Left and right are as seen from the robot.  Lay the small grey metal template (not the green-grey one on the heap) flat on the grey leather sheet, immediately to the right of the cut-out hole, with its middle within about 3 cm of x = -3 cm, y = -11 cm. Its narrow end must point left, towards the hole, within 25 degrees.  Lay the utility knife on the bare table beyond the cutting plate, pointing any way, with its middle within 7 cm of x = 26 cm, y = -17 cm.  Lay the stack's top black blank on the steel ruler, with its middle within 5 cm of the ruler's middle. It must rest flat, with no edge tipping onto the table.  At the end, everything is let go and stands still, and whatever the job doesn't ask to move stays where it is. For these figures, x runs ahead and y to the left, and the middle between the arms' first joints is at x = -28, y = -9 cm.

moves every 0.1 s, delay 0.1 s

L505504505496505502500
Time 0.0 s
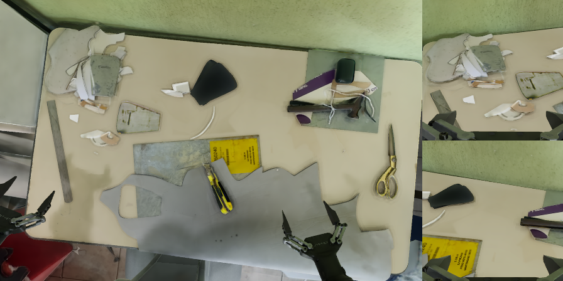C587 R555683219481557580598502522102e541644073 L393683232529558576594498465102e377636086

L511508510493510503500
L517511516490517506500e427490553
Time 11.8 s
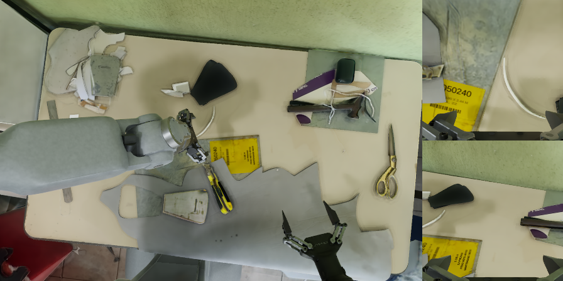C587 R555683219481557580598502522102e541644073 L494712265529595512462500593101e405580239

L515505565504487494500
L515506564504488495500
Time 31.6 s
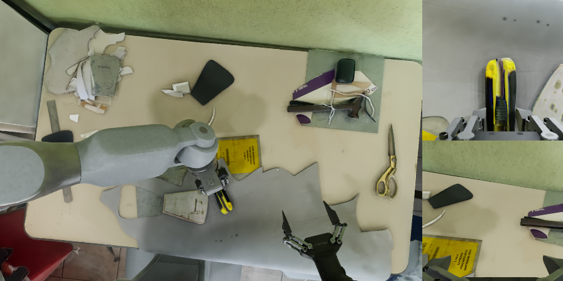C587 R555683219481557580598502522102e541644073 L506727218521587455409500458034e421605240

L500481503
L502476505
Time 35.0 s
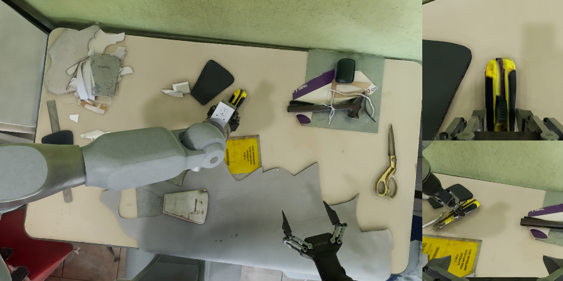C587 R555683219481557580598502522102e541644073 L516728284527587541585499447034e420613238

L499502503
L499501502
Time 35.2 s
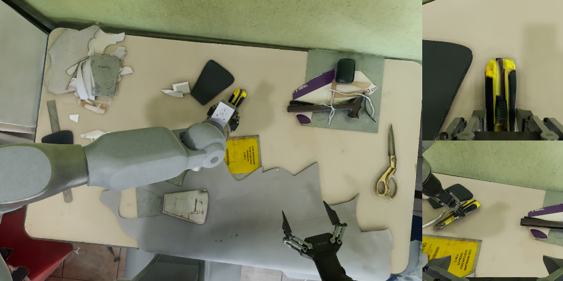C587 R555683219481557580598502522102e541644073 L516729285527587542585499447034e421612239

L500500501
hold
L500500501500500500517
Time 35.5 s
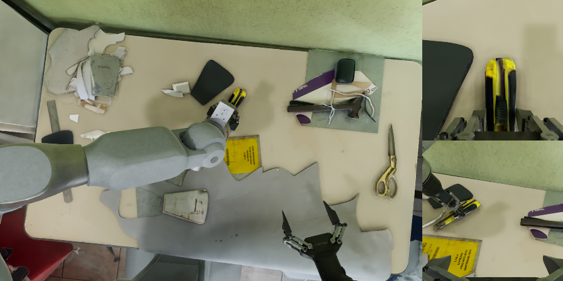C587 R555683219481557580598502522102e541644073 L516729285527587542585499447034e421612239

L500500501500500500517
L500500501500500500513
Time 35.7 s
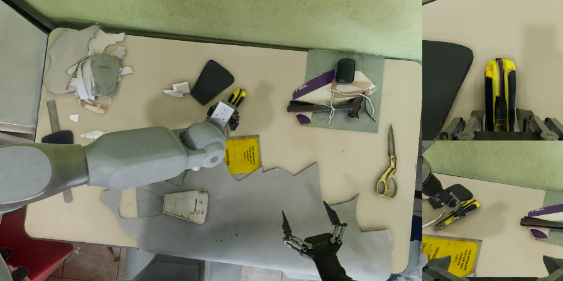C587 R555683219481557580598502522102e541644073 L516729285527587542585499447041e421612239

Le508489501
L500490500e506481503
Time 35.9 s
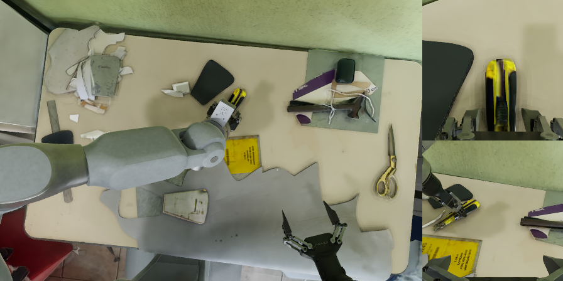C587 R555683219481557580598502522102e541644073 L516729285527587542585499447049e421611239

L499478502
L499466499
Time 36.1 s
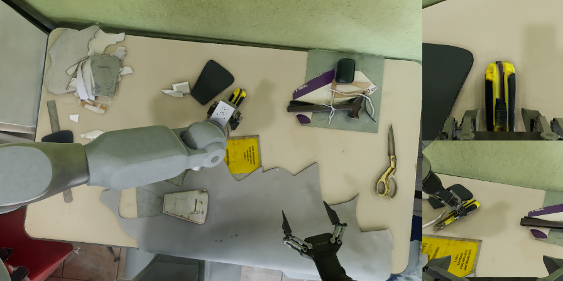C587 R555683219481557580598502522102e541644073 L516726286527587542585500447049e422607239

L499458495
L495455486
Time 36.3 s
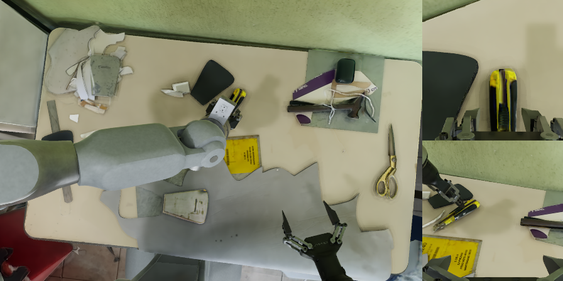C587 R555683219481557580598502522102e541644073 L515719286526587543585500447049e420603240

L489459477
L486473470
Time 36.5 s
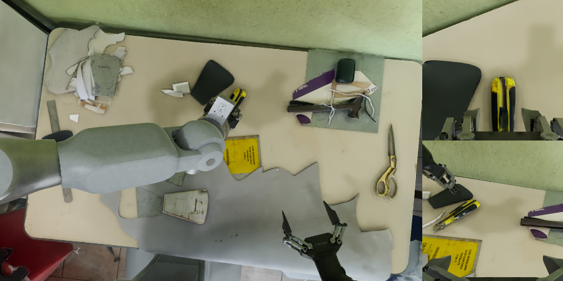C587 R555683219481557580598502522102e541644073 L513709284526586543585500448049e416596241

L487482469
L488491473
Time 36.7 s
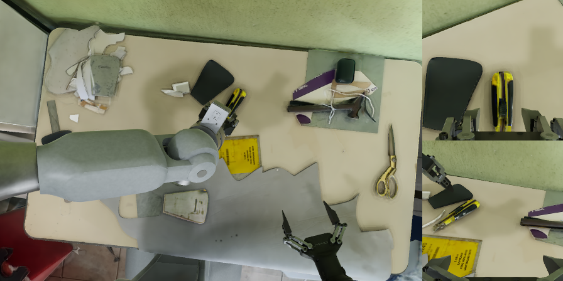C587 R555683219481557580598502522102e541644073 L510704279526586543585500447049e411592241

L491493480
L495497488
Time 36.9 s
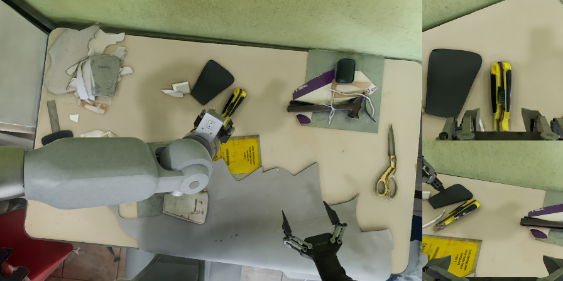C587 R555683219481557580598502522102e541644073 L508702275527586543585500447049e409591240

L499499494
L500500497
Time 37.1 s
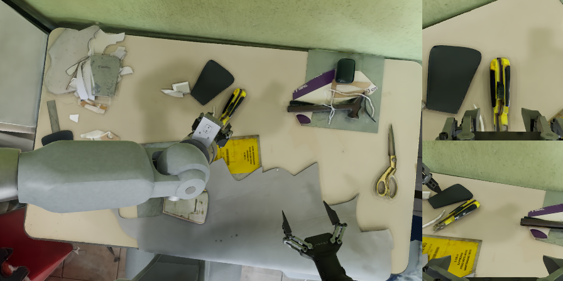C587 R555683219481557580598502522102e541644073 L507701273527587542585500447049e407590240

hold
hold
hold
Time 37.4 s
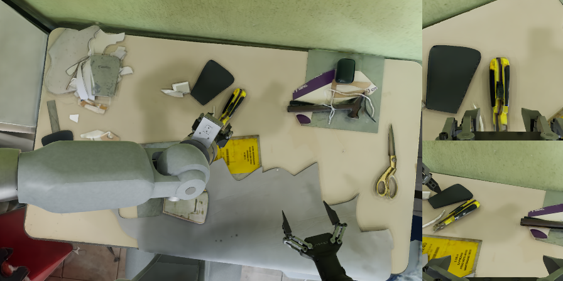C587 R555683219481557580598502522102e541644073 L507701273527587542585500447049e407590240

hold
hold
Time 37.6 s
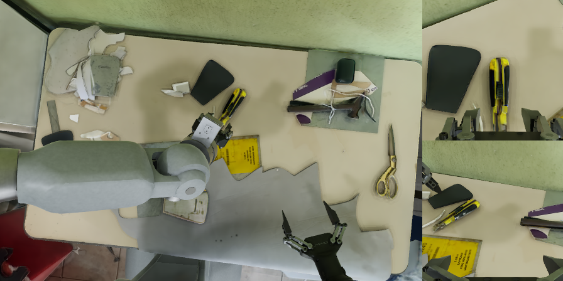C587 R555683219481557580598502522102e541644073 L507701273527587542585500447049e408590240

hold
hold
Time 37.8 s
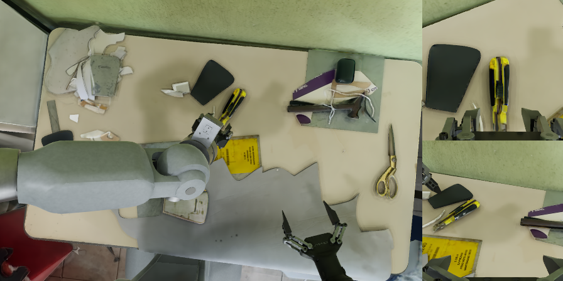C587 R555683219481557580598502522102e541644073 L507701272527587542585499447049e408590240

hold
hold
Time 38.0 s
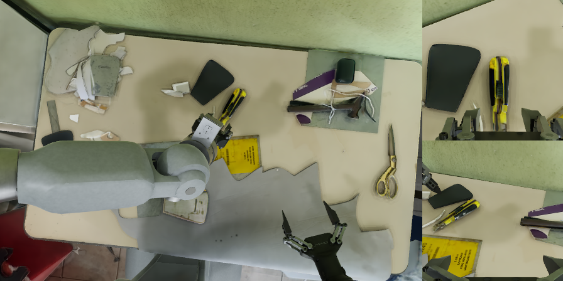C587 R555683219481557580598502522102e541644073 L507701272527587542585499447049e408590240

hold
hold
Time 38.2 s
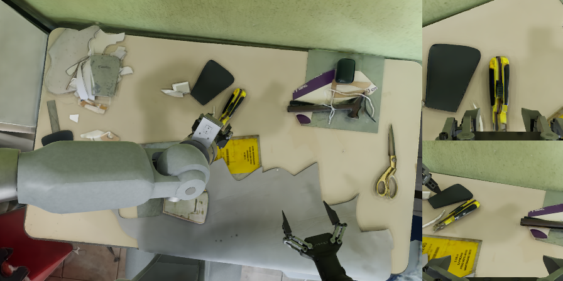C587 R555683219481557580598502522102e541644073 L507701272527587542585499447049e408590240

hold
hold
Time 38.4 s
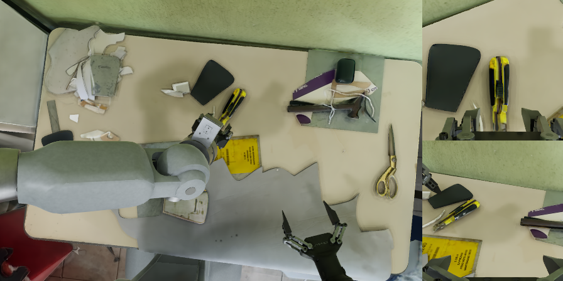C587 R555683219481557580598502522102e541644073 L507701272527587542585499447049e408590240

hold
hold
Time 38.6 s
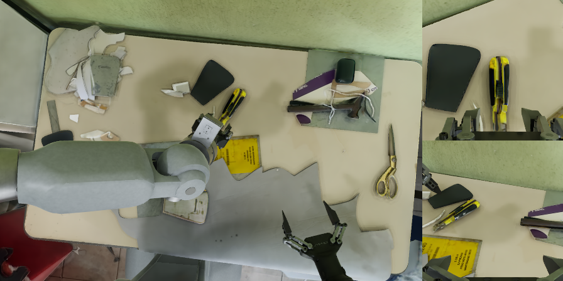C587 R555683219481557580598502522102e541644073 L507701272527587542585499447049e408590240

hold
hold
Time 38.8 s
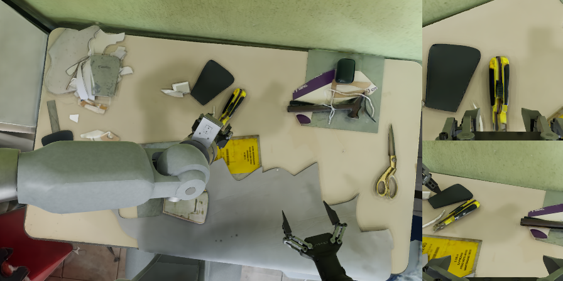C587 R555683219481557580598502522102e541644073 L507701272527587542585499447049e408590240

done
